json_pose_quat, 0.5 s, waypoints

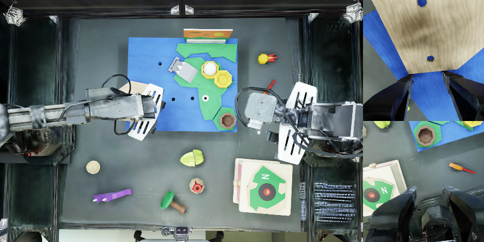R 29 -208 290, 3 20 -98, 96 -27 -2, 33. L 59 82 103, -1 -4 -100, 93 -37 0, 36. Camera 6 -14 861, 5 2 -100, 0 -100 -2
{"right": {"position": [0.029, -0.208, 0.290], "rotation": [0.072, -0.793, -0.601, -0.075], "gripper": 0.033}, "left": {"position": [0.059, 0.082, 0.103], "rotation": [0.012, 0.827, 0.562, -0.017], "gripper": 0.036}}

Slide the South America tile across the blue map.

{"right": {"position": [0.029, -0.208, 0.291], "gripper": 0.034}, "left": {"position": [0.061, 0.085, 0.104], "rotation": [0.013, 0.829, 0.559, -0.017]}}
